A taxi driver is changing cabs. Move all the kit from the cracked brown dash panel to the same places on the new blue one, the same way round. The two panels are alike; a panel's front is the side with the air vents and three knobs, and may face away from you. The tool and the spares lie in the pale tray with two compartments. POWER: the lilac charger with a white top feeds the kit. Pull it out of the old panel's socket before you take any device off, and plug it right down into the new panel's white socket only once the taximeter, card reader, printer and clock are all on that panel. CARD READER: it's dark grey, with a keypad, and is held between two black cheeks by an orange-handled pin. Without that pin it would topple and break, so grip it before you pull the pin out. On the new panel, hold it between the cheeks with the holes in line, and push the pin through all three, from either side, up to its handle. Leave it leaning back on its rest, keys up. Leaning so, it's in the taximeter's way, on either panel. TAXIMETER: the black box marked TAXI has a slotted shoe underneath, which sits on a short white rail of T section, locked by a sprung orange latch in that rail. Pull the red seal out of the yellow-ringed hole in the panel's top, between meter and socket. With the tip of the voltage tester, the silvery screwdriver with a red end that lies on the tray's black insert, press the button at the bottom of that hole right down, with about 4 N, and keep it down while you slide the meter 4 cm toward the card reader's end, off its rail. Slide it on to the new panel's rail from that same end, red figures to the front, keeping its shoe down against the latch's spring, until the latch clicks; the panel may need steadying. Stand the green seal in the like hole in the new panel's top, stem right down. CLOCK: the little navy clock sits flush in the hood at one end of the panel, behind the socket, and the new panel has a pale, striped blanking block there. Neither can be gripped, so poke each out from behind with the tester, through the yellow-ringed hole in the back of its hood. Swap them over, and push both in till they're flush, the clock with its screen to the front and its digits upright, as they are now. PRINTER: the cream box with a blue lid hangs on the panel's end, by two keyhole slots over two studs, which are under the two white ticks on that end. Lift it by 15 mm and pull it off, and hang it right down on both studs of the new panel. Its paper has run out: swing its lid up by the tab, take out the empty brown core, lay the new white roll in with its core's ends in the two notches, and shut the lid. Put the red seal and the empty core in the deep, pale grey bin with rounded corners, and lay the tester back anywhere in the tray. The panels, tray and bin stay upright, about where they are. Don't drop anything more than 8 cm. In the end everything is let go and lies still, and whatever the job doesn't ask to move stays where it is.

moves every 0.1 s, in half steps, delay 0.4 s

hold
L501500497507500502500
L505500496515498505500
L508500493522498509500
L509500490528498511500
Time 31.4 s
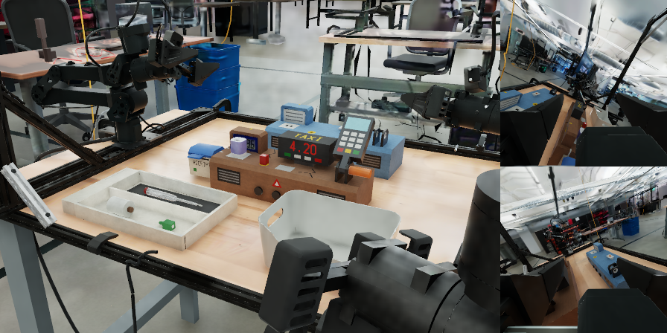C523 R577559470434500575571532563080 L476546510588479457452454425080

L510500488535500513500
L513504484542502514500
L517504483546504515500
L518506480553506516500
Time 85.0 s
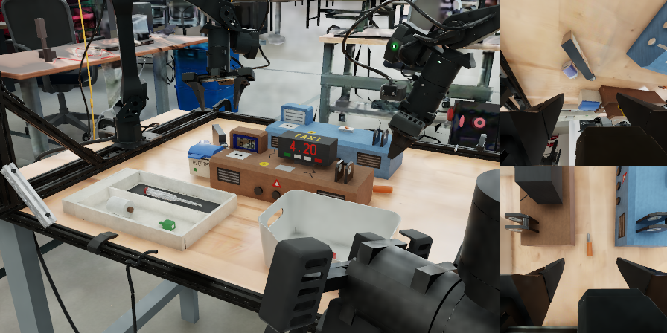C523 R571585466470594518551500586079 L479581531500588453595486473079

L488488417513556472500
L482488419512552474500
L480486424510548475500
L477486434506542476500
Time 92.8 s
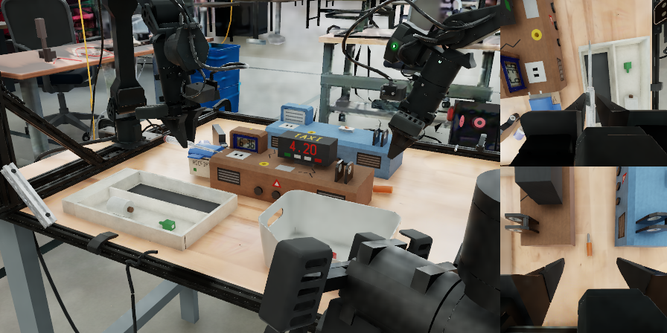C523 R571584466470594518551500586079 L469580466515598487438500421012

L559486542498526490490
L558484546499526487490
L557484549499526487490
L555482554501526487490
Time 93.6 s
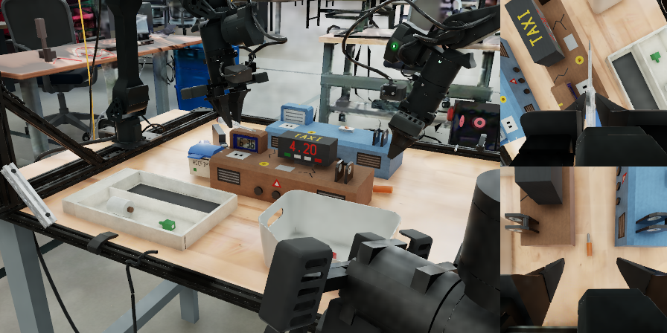C523 R571584466470594518551500586079 L492575483520596480416507447012

L541482564506524483490
L536484561507524485490
L533484560507522485490
L531484559507520485490
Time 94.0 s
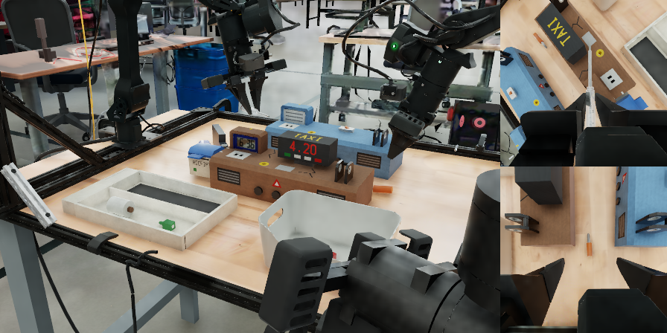C523 R571584466470594518551500586079 L502571495525594477408516463012

L526484557507518485490
L520486552508518486490
L518488547508516488490
L516488541507512489490
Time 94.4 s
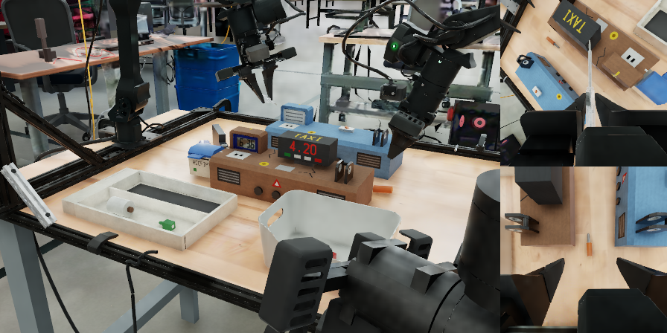C523 R571584466470594518551500586079 L510568507531592477406527479012

L511490534505510492490
L508492527503508492490
L507494519504508494490
L502496512503504497490
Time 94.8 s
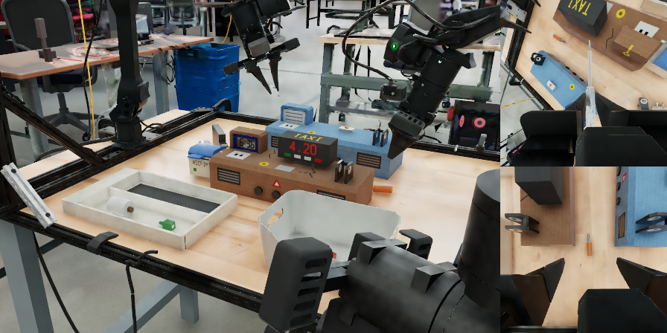C523 R571584466470594518551500586079 L514566518537590477407536492012

L501496504
hold
hold
hold
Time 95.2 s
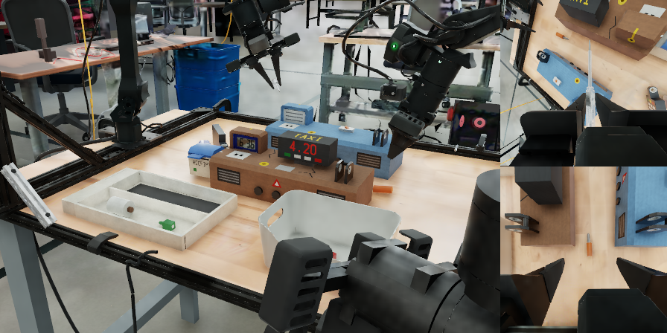C523 R571584466470594518551500586079 L515564523540589478408540498012

hold
L500512496501508502490
L498540484507526508490
L495572470511546513490
L490594463513560517490
L483598461511562517490
L481584467508556514490
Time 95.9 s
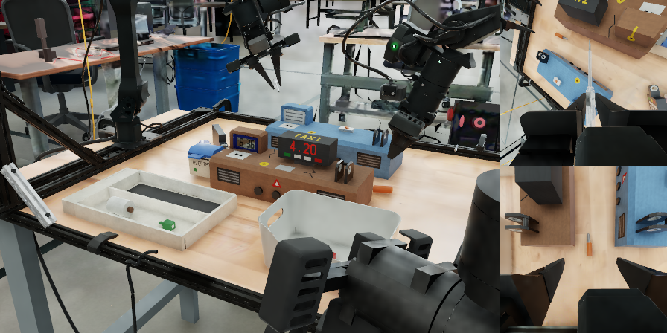C523 R571584466470594518551500586079 L515566522538590477408540502012

L485556478504538509490
L495524491501516504490
L499506498
hold
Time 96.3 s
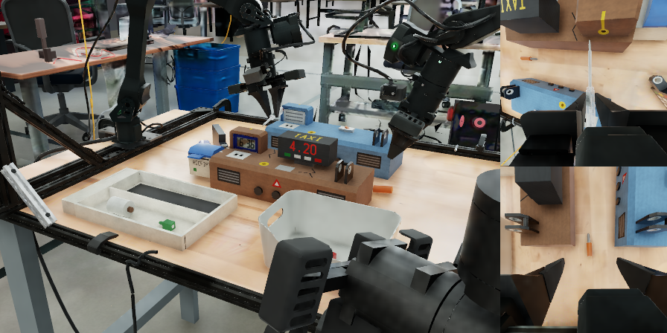C523 R571584466470594518551500586079 L513583515517595473413528541012

hold
hold
L498502494
L496502491499498498490
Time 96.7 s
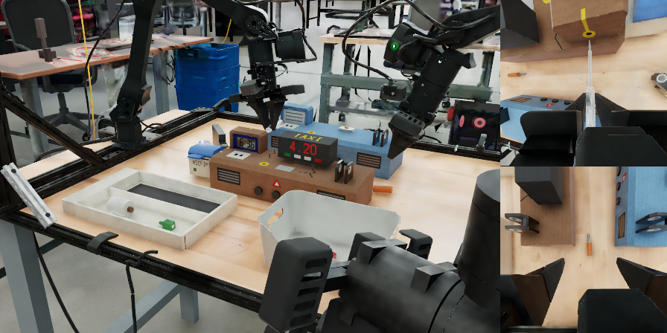C523 R571584466470594518551500586079 L512588513512595472418525551012

L495502487
L493498488
L493498488
L493500488
L493500488
L493500488
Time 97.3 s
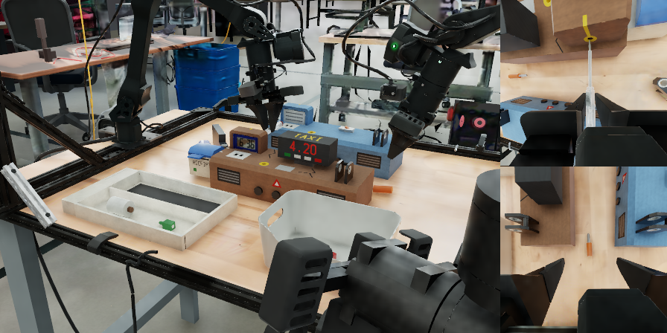C523 R571584466470594518551500586079 L511588511512595472418526550012

L492498486
L493500488
L493500488
L493498488
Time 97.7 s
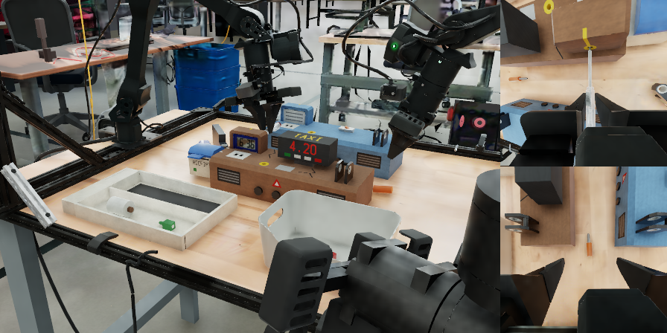C523 R571584466470594518551500586079 L509588509512595472418526550012

L493498488
L493498488
L491500488
L491500488
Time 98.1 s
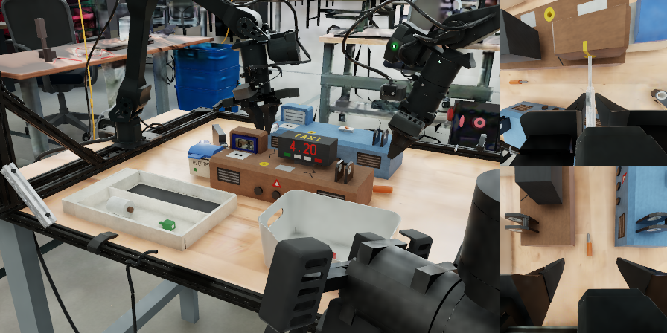C523 R571584466470594518551500586079 L508588506513595472418526550012

L495500493
hold
L505500507
L509498514
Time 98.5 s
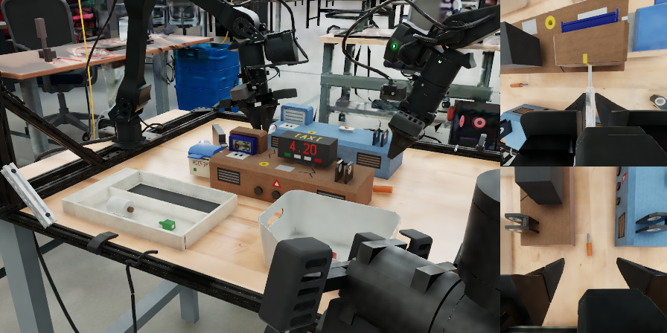C523 R571584466470594518551500586079 L506588504513595472418526550012

L513498517
L510500515
L509500514
L509500512
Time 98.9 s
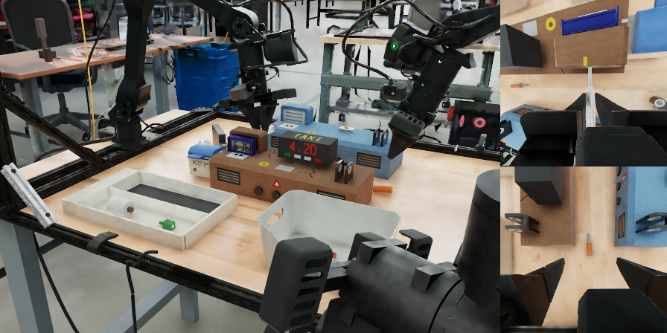C523 R571584466470594518551500586079 L507588504513595472417526550012

L506498511
L505498509
L505500509
L505500507
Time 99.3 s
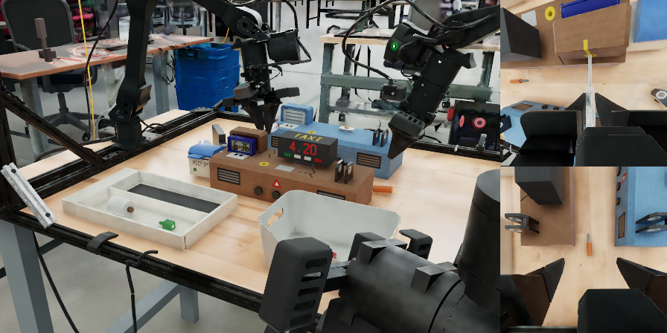C523 R571584466470594518551500586079 L508588507513595472417526550012

L505500507
L505500509
L505500509
L507498508
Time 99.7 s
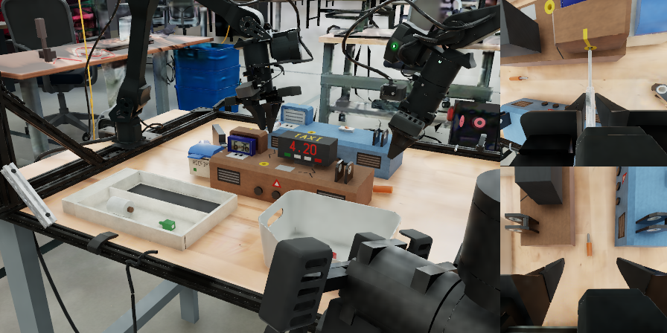C523 R571584466470594518551500586079 L510588509513595472417526550012

L505500507
L505500507
L505500507
L505498509
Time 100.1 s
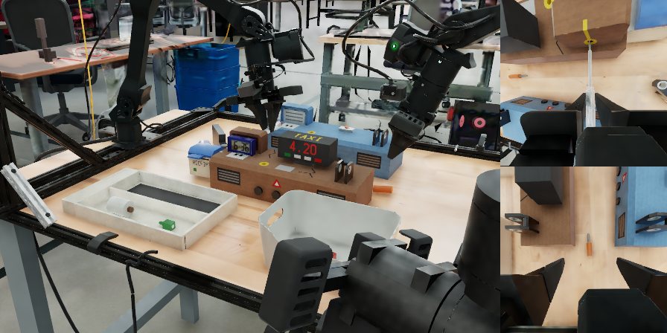C523 R571584466470594518551500586079 L511588511513595472417526550012

L504500505
hold
hold
hold
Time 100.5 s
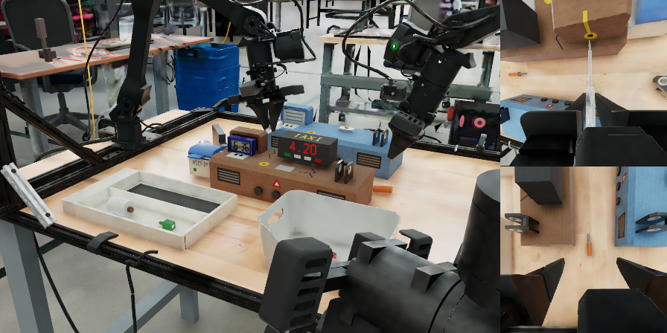C523 R571584466470594518551500586079 L511588513513595472417526550012

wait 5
L508492503499500496490
L528468513496502489490
L557434526493504477490
L577400539492508467490
L583374556491510459490
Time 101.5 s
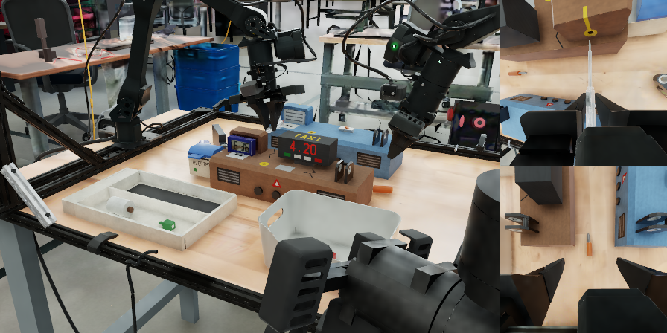C523 R571584466470594518551500586079 L512588513513595471417526550012

L581350572494510451490
L570336585499510447490
L553332589505510445490
L533338588510510447490
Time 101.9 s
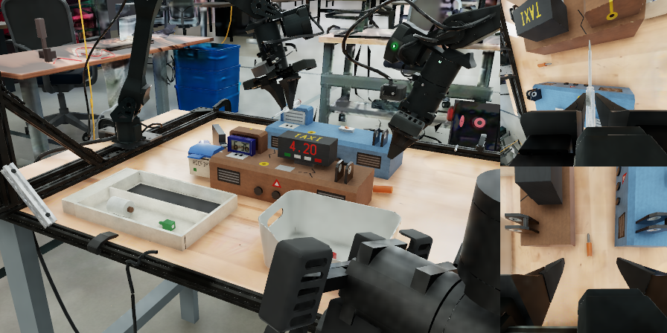C523 R571584466470594518551500586079 L524573519528590466425543551012

L516352582511508451490
L502372568514508458490
L494404552514506469490
L492444529508504482490
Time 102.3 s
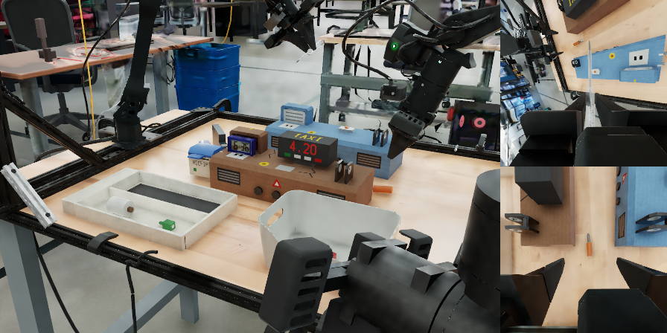C523 R571584466470594518551500586079 L538541536556574463449566555012

L497478510502502493490
hold
hold
hold
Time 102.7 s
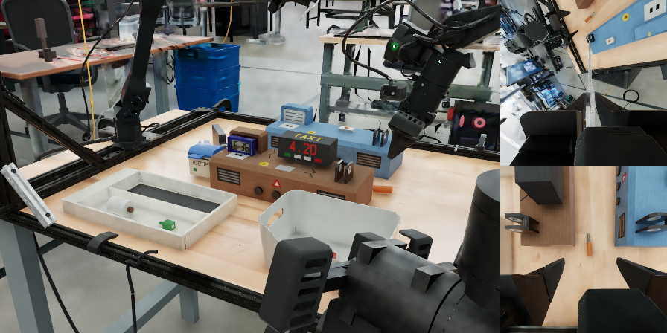C523 R571584466470594518551500586079 L539518549572560465471572563012

hold
hold
hold
hold
